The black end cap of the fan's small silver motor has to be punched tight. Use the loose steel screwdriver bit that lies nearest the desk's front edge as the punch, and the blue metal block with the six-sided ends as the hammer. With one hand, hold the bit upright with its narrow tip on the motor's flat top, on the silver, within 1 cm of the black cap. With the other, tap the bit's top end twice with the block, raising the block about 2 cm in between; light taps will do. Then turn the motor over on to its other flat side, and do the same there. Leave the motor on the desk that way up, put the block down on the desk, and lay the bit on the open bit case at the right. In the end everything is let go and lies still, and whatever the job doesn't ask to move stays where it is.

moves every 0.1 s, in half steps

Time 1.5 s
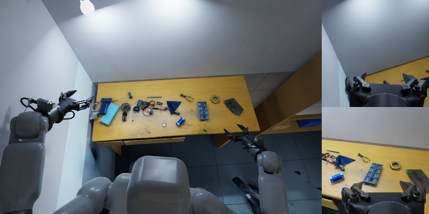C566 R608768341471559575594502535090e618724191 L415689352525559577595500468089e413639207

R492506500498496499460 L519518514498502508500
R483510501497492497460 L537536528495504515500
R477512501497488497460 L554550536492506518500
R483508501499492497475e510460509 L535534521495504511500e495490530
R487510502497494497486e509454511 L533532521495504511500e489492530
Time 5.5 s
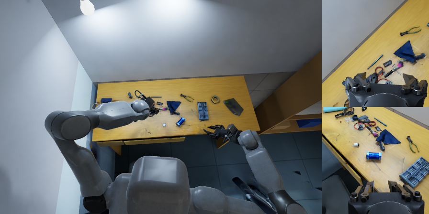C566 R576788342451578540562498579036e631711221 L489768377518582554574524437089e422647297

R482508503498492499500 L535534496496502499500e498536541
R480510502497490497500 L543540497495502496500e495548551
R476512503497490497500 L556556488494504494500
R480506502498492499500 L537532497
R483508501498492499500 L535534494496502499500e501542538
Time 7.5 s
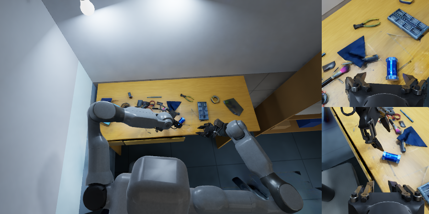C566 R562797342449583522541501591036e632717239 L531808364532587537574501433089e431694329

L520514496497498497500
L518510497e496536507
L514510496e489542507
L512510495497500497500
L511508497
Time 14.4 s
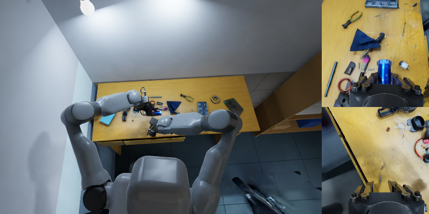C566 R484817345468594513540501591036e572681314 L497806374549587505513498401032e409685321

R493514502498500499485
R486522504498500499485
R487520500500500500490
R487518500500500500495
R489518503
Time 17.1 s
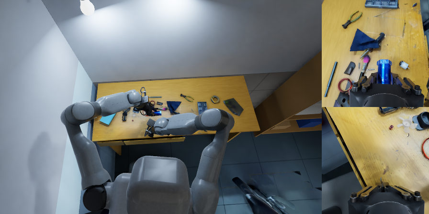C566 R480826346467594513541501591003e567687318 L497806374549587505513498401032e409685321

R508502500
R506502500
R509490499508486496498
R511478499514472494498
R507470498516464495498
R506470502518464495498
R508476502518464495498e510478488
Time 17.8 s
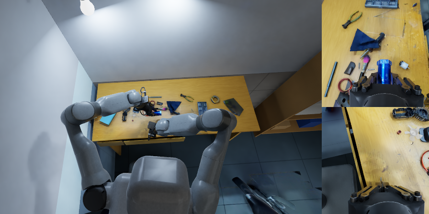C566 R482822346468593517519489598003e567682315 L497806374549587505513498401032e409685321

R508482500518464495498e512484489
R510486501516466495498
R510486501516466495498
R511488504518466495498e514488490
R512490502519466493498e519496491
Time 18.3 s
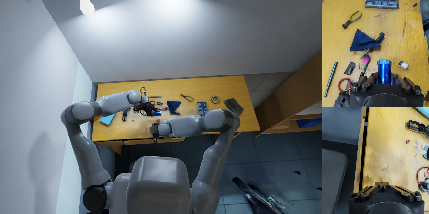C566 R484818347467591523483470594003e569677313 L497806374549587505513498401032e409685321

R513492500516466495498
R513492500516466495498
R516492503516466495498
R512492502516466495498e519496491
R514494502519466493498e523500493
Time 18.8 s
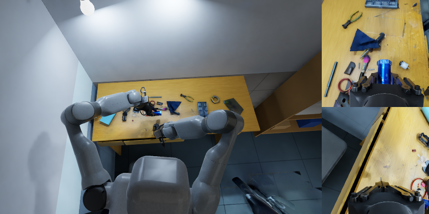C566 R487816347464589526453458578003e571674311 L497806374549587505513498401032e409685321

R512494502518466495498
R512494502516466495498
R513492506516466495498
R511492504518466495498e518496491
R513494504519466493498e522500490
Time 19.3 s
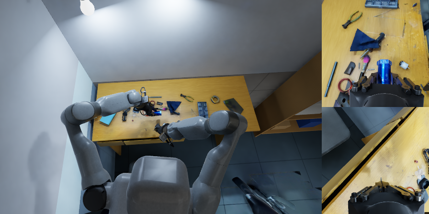C566 R490815348459587528430450551003e572672309 L497806374549587505513498401032e409685321

R516494503518468495498
R515494505518466495498
R515494505519466493498
R515494507521468492498
R513494506521468492498e514498494
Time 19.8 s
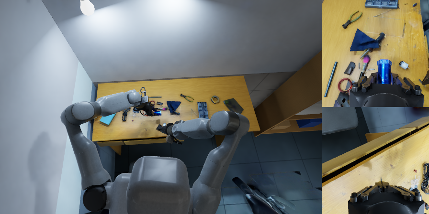C566 R493814349455584530416449518003e573670307 L497806374549587505513498401032e409685321

R513496504521468492498e521502494
R514494509523470495498
R515496507523470495498
R517496507525472493498
R517498507525472493498e507500498
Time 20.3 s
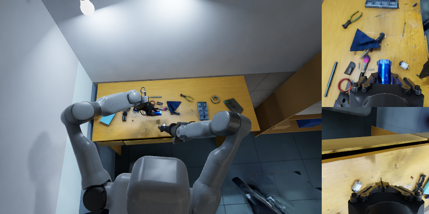C566 R496813351451580535413453486003e574669307 L497806374549587505513498401032e409685321

R515500505525472493498e511506499
R518498510529476494498
R518500510531478495498
R517504505529478494498
R517508507531482495498e518530510
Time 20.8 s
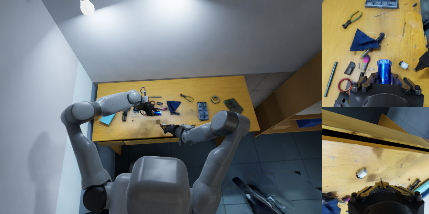C566 R501812354446571546418468453003e575672308 L497806374549587505513498401032e409685321

R518510508535486496498e529544513
R520510510535492501498
R520512508535494501498
R519516506532494499498e603592486
R517510512526500504498e616596471
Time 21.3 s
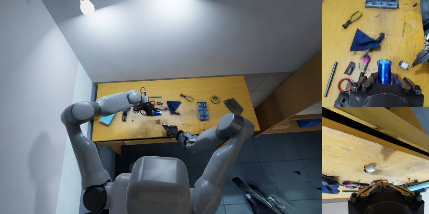C566 R504814356442556559423487437003e585685310 L497806374549587505513498401032e409685321

R519504519524502505498
R516504516522500503498
R515506513523500501498e560570470
R515504513522500503498e561572467
R517504514516502503498
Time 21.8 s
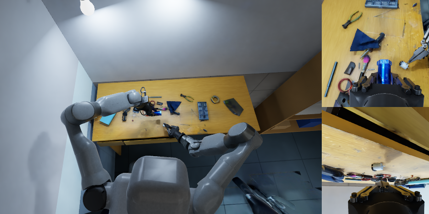C566 R507814360439540569425500434003e601703303 L497806374549587505513498401032e409685321

R513504511506502502498
R503500505e514512490
R501496504e512508489
R501496504
R499496502
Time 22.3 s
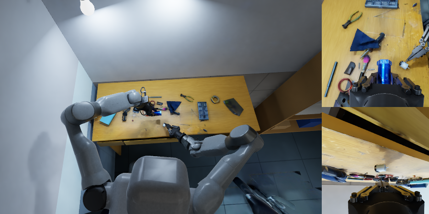C566 R508815360439539569425500434003e604706302 L497806374549587505513498401032e409685321

hold
hold
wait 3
R504508499 L511502478
R509516499 L519502458
R509514499e529532474 L518500462
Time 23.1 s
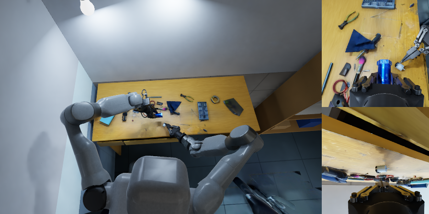C566 R508816360439539569425501434003e604708301 L499806370549587505513498401032e409685321

R503512497e538536466 L514500469
R506506502 L512500474
R504508499 L516500469
R501508498e523528474 L512500476
R498506499e530534465 L510500482
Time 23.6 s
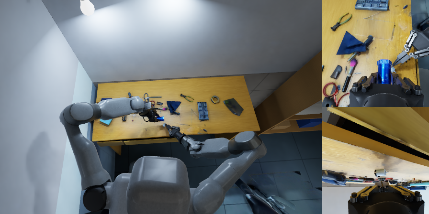C566 R508818360439539569425501434003e610714295 L502807364549587505513498401032e409684320

R506504502 L507500485
R504504501 L506500487
R501506498e518524476 L506500487
R500506500e522530469 L506500487
R506504502 L506500487
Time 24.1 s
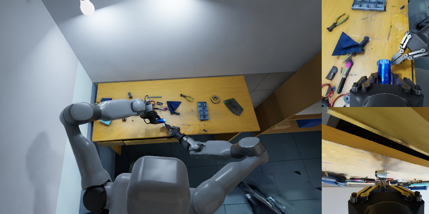C566 R508818360439539569425500434003e615719290 L504807361549587505513498401032e409684320

R504504499 L504500493
hold
hold
hold
R500504500
R500506500
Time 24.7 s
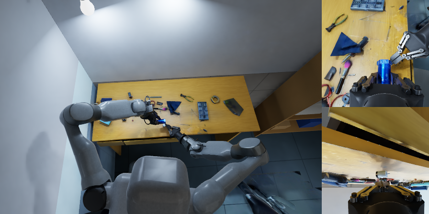C566 R509819360439538570425500434003e615720289 L504807360549587505513498401032e409684320

R500506500
R499504497e505512489
R499504497e505512489
R503504499
R501504498
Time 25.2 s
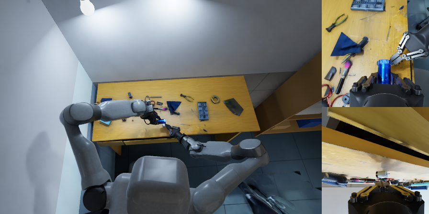C566 R508819361439538570425500434003e616721288 L504807360549587505513498401032e409684320

R501504498
R501504498
R501504498
R503504499
hold
L502514501
L504526499
L503536497
L499536497
L496524499
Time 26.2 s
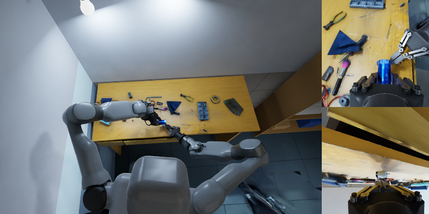C566 R508819361439538570425500434003e616721288 L505812360550587505513498401032e410686322

L496512499
L496484499
L496458499
L500462500
L503484499
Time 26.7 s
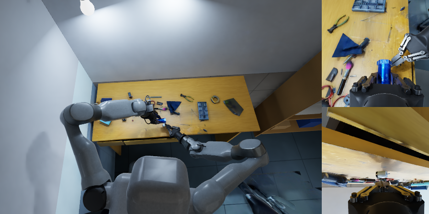C566 R508819361439538570425500434003e616721288 L505806360549587506513499401032e409684321

L498516493
L497530495
L497540497
L497538497
L496524499
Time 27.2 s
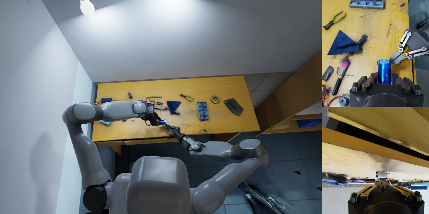C566 R508819361439538570425500434003e616721288 L505812360549587505513498401032e410686322

L496512499e510498503
L496480499e504478493
L494452498
L500458500
L503484499
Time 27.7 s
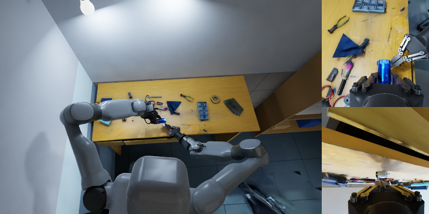C566 R508819361439538570425500434003e616721288 L505806360549587506513499401032e410682320

L498504493
L497504495
L499504497
L499504497
hold
hold
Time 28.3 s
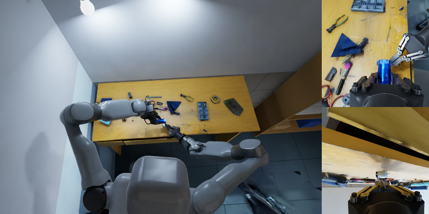C566 R508819361439538570425500434003e616721288 L505806360549587505513498401032e410682320

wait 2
R501498498 L500492500
R501492498 L500486500
R502482501 L499480502
R501470503e520500471 L501476503
R528470505e533498449 L503482503
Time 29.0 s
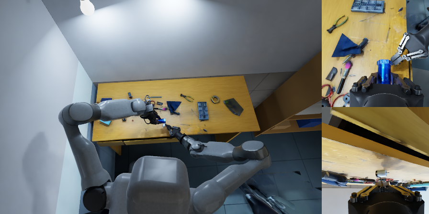C566 R509817359439540568425500433003e618720284 L504804359549587505513498401032e410681319

R559474506 L503490503
R579488508 L501496503
R581486511 L523498499
R581486509 L547502496
R581486509 L559506493
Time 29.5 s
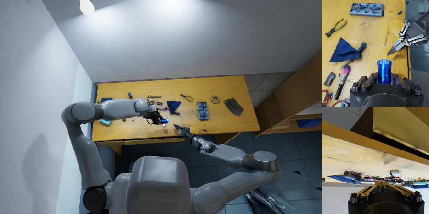C566 R526815359439540568426499433003e626717270 L510804358549587505513498401032e413681321

R581486509e526498431 L556508495
R581484511e521500431 L556508496
R582486511504504499498 L556506495
R581488509 L554510496
R579484508 L556512496
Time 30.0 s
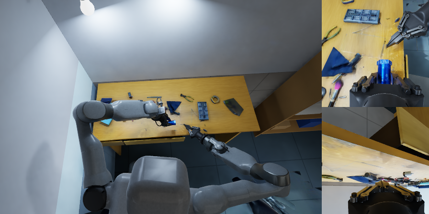C566 R544815358439540568425500433003e630716257 L523806356549587505513498401032e423685325

R581486509 L556514496
R551488510 L552528495e532540518
R520490508 L549544497e529554520
R498488506 L530560497
R498488506 L514566502
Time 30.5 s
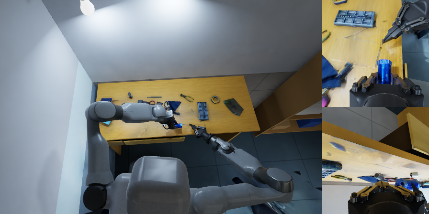C566 R553814359440540569424500434003e631716252 L534816354549587504513498401032e430694329

R498490506 L500552506
R498490506 L497536503
R499492504 L500516506e486532504
R499494504 L498510506e482532503
L503502503501500498518
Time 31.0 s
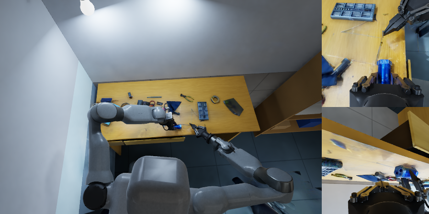C566 R553813360440539570424501434003e631716251 L533823355549587504513498401032e430702330

L501502503500500500518
L499502502500500500516
L499502502500500500505
hold
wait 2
L485474500502492494500
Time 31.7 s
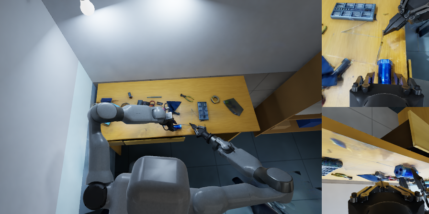C566 R553813360440539570425501434003e631716251 L533822355550587505514498401048e428702330

L471448499506484487500
L471446497506484487500
L472464489507484485492
Re500508492 L467476492508478482492
Re500508492 L454490492508474482494
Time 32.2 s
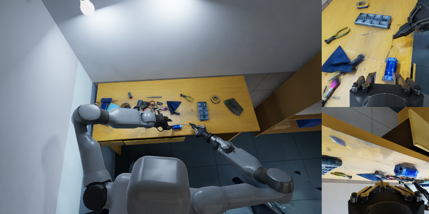C566 R552812360439538570425501434003e631716251 L525812358559578522532503405042e410701325

R503504497 L456500486508474482500
R501504496 L457506484506474481500
L456506486507474479500
L455508490508474480500
L457510489508476482500
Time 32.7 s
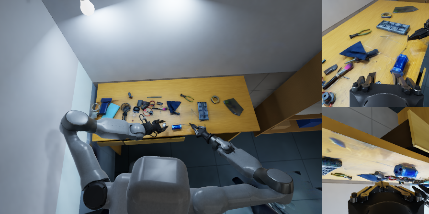C566 R552813360440539570425501434003e631717251 L515811358564564542553503415041e395709320

L474508488503486490500e480516490
L478510489503486490500e488516492
L479504500506482487500
L473516492504484489500
L486516491503488490500
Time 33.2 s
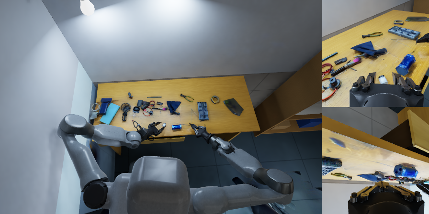C566 R552813360440539570425501434003e631717250 L508813358563554556566501425041e391716317

L492516493502490492500
L495518494502490492500
L497518497502490494500e520514510
L496520499502490494500e525508514
L496514501503492497500
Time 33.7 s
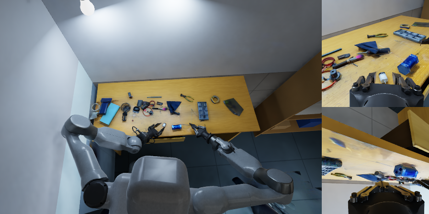C566 R552813360440539570425501434003e631717250 L508816358562548562572498430041e393720318

L494510500
L499504497
hold
hold
L505514506506500494500
L511528512512500487500
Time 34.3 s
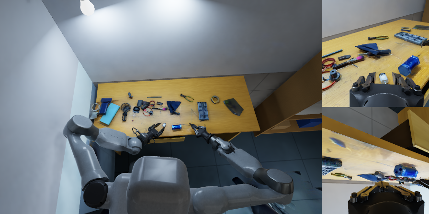C566 R552813360440539570425501434003e631717250 L508817359563543565572498431041e395723319

L507538511507500492500e535526515
L507530513e536508518
L510514516
L508514515
L504510508502500501460
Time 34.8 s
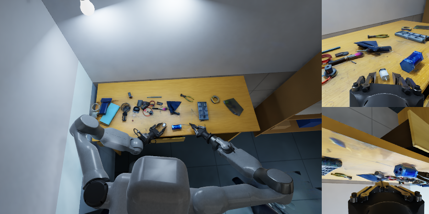C566 R552813360440539570425501434003e631717250 L510823361564540565572498431035e400727321

L503504503503500499460
L502500501501498498471
L500502500500498500478e507496504
L500498500500500500478e507492504
L500498500500500500478
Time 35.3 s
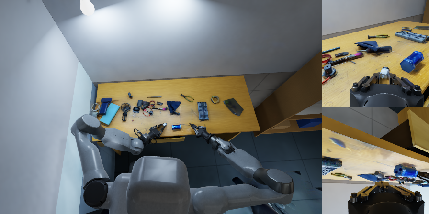C566 R552813360440539570425501434003e631717250 L510823361564540566572498431022e402727322

L500484500
L500468500
L516452517500514500490
L532450531499528502490
L527456540501534503490
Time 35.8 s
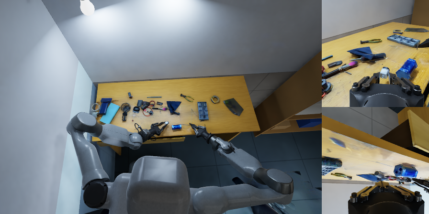C566 R552813360440539570425501434003e631717250 L515816362572541555562497422022e400719322

L518468535501536503490
L506484527501536503490
L502492521503536503490e511464505
L499498516503536505490e518472508
L502496515501538504490
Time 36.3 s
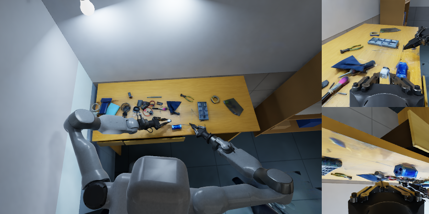C566 R552813360440539570425501434003e631717250 L519813364586543526531497405022e401711322

L501496517501538504490
L502498521501536504490
L502496520504520501490
L500496519
hold
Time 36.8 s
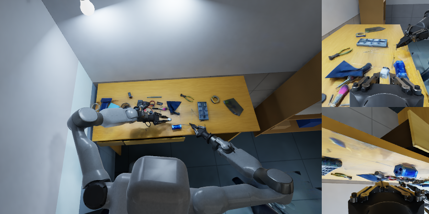C566 R552813360440539570425501434003e631717250 L520812366589544509512498401022e405710324

hold
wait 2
L500500500536518505490
L500500500575538509490
L501498496587544510490
L499500496587544510490
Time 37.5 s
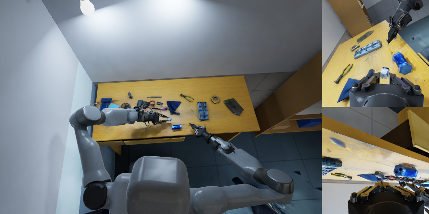C566 R552813360440539570425501434003e631717250 L520812366589545510486548413022e409706326

L499500496586544512490e510488503
L499498497587542510490e504492501
L503494499586542508490
L502498494585544510490
L501498498587544510490
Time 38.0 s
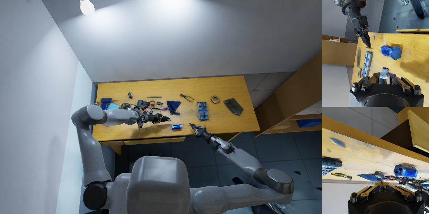C566 R552813360440539570425501434003e631717250 L520812365589545511457589485022e413704327

L501498498587544510490
L501498498589544511490
L501498498587542510490
L499500497587542510490
L499502497587544510490
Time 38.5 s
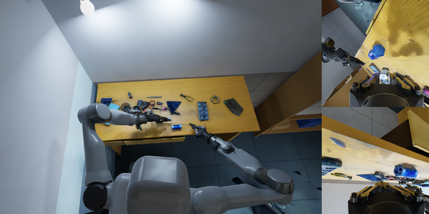C566 R552813360440539570425501434003e631717250 L520813364589544512461561569022e422701328

L496502501589544511490
L494502505589542511490e539490504
L494516505551524505490e503516503
L498526508513504498490
L499534504
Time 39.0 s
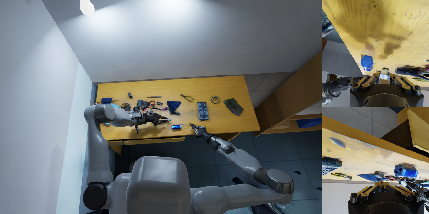C566 R552813360440539570425501434003e631717250 L519817364590542512478520595022e427703330

L501532503499500496490
L501520504e463544497
L499514504e458536495
L501504509
L505506504
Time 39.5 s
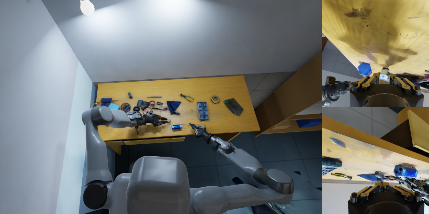C566 R552813360440539570425501434003e631717250 L519822365591541511479521595022e421711329

L502506501501500498519e482518497
L502502501501500498519e482514497
L501498504501498498517
L503498503500498500505
hold
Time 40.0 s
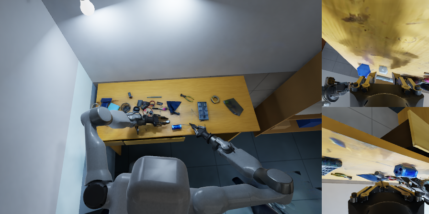C566 R552813360440539570425501434003e631717250 L519822365591541512478521595039e419712329

hold
hold
L494472498502502513505
L486446498505506525505
L496440492507510531531e498392487
L505464478506508535528e505410483
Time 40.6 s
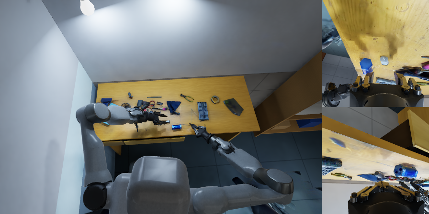C566 R552813360440539570425501434003e631717250 L517815364582557510478514597059e421697327

L523476465504508535519
L531484461504510535505
L532492464504508533500
L525496472504506528500e521470492
L522496476504506522500e499490496
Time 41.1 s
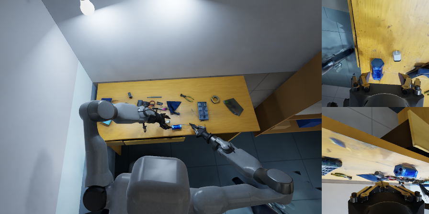C566 R552813360440539570425501434003e631717250 L522814357564577508482505598071e430682325

L514494488501502509500
L512498487501504509500
L507500490500502513500e493506502
L514496490503502511500e484512503
L514496490501502509500
